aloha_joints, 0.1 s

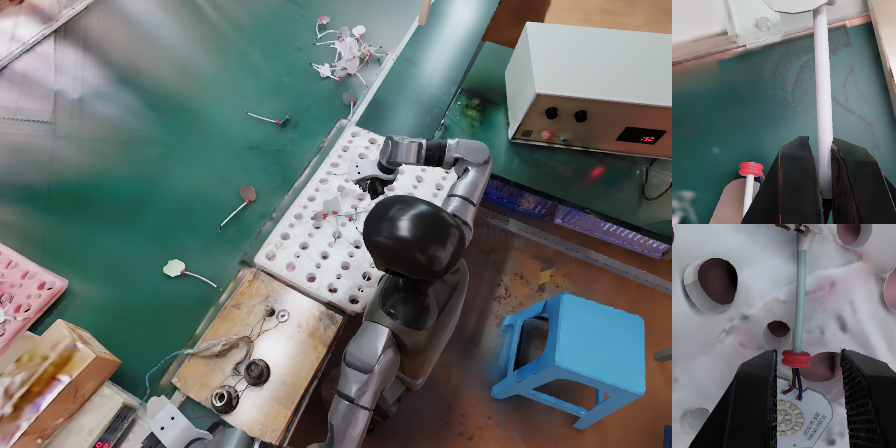R joints -35 -93 23 -19 47 64 49, 233 -251 112, 18 20 -96, 74 -67 0, 16. L joints 18 74 44 5 -31 54 -50, 223 421 122, 61 2 -79, -8 -99 -8, 4. Camera -50 303 983, 30 -42 -86, -81 -58 0
[0.322, 1.288, 0.771, 0.095, -0.549, 0.947, -0.872, 0.04, -0.609, -1.618, 0.403, -0.339, 0.819, 1.111, 0.863, 0.20]

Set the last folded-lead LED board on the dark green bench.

[0.395, 1.251, 0.835, 0.125, -0.488, 0.897, -0.870, 0.01, -0.600, -1.622, 0.392, -0.349, 0.834, 1.118, 0.847, 0.19]
